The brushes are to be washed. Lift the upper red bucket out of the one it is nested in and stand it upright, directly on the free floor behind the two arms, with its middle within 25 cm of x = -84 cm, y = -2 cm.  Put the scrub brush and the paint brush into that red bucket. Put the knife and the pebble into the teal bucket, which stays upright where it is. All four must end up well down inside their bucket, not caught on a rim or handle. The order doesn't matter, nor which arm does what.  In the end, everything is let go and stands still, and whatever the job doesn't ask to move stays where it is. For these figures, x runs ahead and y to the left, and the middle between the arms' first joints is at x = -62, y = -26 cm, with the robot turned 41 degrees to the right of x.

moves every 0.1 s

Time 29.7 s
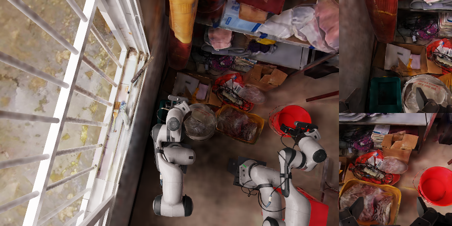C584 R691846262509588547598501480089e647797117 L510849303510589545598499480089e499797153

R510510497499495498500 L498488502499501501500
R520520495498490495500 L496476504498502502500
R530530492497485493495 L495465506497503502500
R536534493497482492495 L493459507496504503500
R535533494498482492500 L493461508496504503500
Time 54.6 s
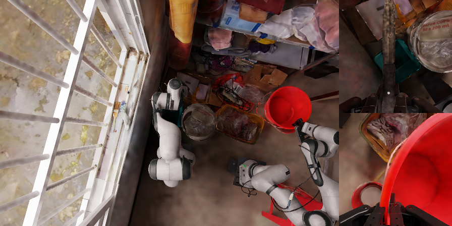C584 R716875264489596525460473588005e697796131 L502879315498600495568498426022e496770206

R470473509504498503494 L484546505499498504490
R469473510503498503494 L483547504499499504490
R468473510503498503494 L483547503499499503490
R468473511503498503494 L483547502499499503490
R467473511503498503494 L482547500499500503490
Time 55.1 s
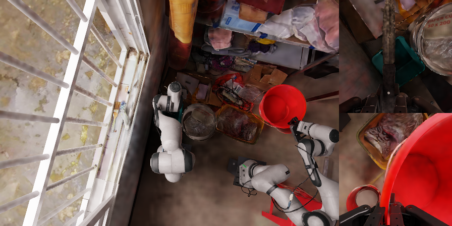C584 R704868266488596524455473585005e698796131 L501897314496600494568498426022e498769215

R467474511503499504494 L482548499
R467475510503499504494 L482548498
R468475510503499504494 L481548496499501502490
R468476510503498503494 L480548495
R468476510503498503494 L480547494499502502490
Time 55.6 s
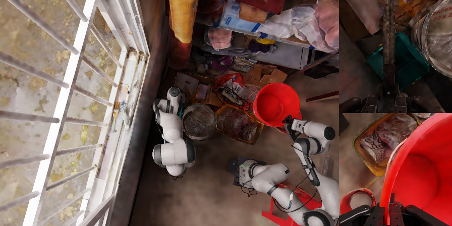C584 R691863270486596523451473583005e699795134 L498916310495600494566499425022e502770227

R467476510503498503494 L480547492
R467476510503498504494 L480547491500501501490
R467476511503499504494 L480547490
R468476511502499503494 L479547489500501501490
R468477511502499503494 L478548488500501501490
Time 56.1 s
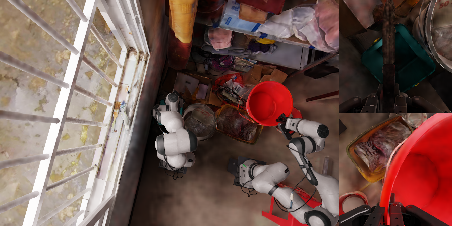C584 R680859272484596523447472580005e701794136 L495931305494600495564500423022e505773238

R468477512502498503494 L477548487501501501490
R469477513502498503494 L478549487501501500490
R469477514502499503494 L480550486
R470476515502499502494 L481551486500501500490
R470476517502499502494 L485553488500501499490
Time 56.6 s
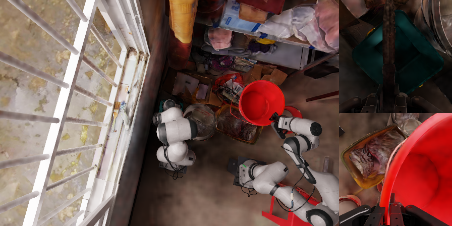C584 R666856274482596521441472576005e703793142 L490948297493600498562502421022e505781256

R470476518502499502494 L489555490500501498490
R469476519502499503494 L492556491500500497490
R469476520502499503494 L493558495500499496490
R468475520503499503494 L495560499500499495490
R468475521503500503494 L495561502500499494490
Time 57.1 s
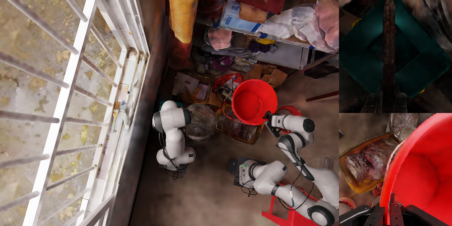C584 R654854276480596519437473573005e703789149 L489964292497600499561501421022e499794272

R467475521503500503494 L496563505500499495490
R467475522503500503494 L496565507500499496490
R467476522503499503494 L497566508
R466476523504499503494 L498567508
R466476523504500503494 L499567508
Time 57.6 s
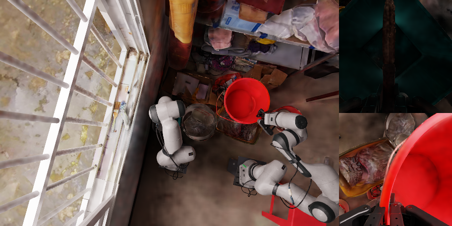C584 R642851279479596518433473569005e702785156 L488982291499600499561500421022e492813285

R466475522504500504494 L499567508
R465475522503500504494 L498567508
R465474522503499504495 L498567507
R465474522503499503495 L498567507
R464475522504499503494 L498567506
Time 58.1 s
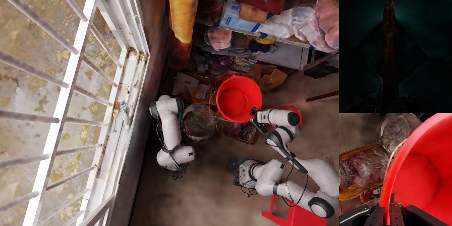C584 R631849282477596516430472566005e699781163 L488999291499600498561499421022e491830292

R464475522504500503494 L499568506
R464475522504500504494 L499568506
R465475521504500504494 L499568505
R466475521504500504494 L499566505
R470475520503500504495e486492517 L499562504
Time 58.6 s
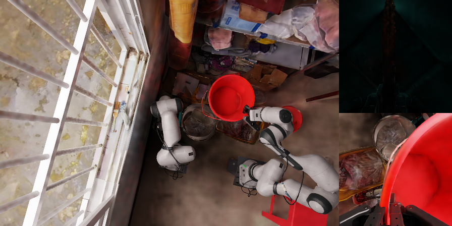C584 R618846285476596516427471562005e695778170 L488999292499600498560499420022e491849294

R475476519503501504494 L500553504501498498490
R479477518503501503494 L500547504501497498490
R483478517504500503494 L500540504501497498490
R485478516504500503495 L500535504500497498490
R486479515504500504494 L500531502500497498490
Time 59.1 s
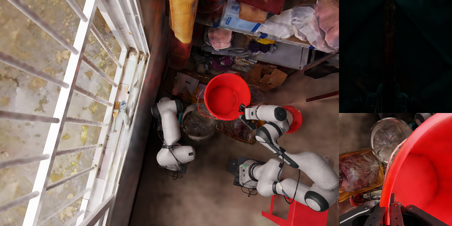C584 R611845287476596515426472562005e690775174 L488999293499600499560500420022e491862294

R488479514504500504495 L500528501500497498490
R489479514504500504494 L500526500499497498490
R490479514504500504495 L501525500499497498490
R491479513504501504494 L501523499499497498490
R490479513504501504495 L501521498499497498490
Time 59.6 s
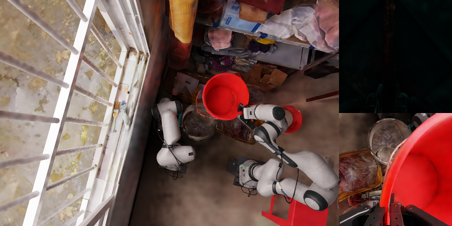C584 R609844288476596515426472561005e689775175 L488999293499600500560500420022e491866293

R489479513504500504494 L501519498499497498490
R491480513504500504494 L501517498499497498521
R492480513504501504494 L501515498499497498521
R494481513504501504494 L501514498499497498521
R495481512503501504494 L501513498498497498514
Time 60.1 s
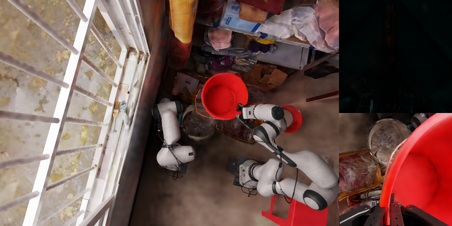C584 R607844288476596515426471560005e688774176 L488999293499600500560500420040e491867293

R495480512503501504495 L501513498498497498505
R496480512503501504494 L501513497498497498500
R496481511504501504494 L501513497498497498500
R496481511504501504494 L501513496498497498500
R496481511504501504494 L501513496498497498500
R496481511504501504494 L501513496498497498500
R496481511504501504495 L501513496498497498500
R496481511504501504495 L501513496498497498500
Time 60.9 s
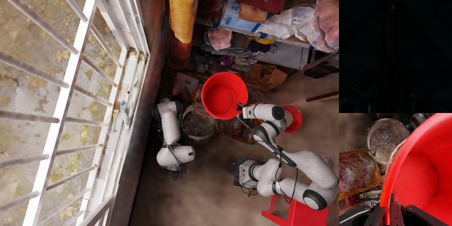C584 R607843289475596516426471560005e688774176 L488999293499600500560500420043e491868293

R497483509503501503494 L501512497499497498500
R499489505 L500509499
R500494502 L500506500
R501498500 L500503500
hold
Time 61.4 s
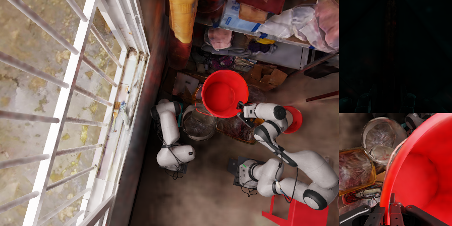C584 R606839291473595519427467560005e688774177 L488999293500600499562499422043e489870291

hold
hold
hold
hold
hold
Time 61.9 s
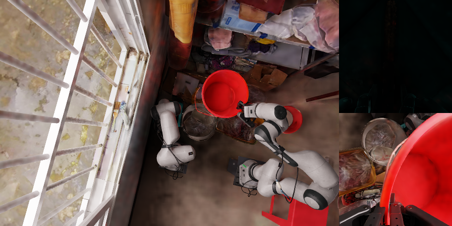C584 R606839291473594519427467560005e688775177 L488999293501600499562499422043e489870291

hold
hold
hold
R501502500
R501501499
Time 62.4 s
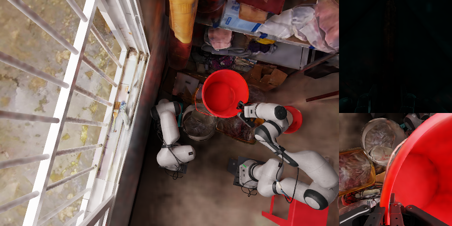C584 R606839291473594519427467560005e689775177 L488999293501600499562499422043e489870292

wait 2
L500481500
L500463500
L500439500
L500418499
L501428497
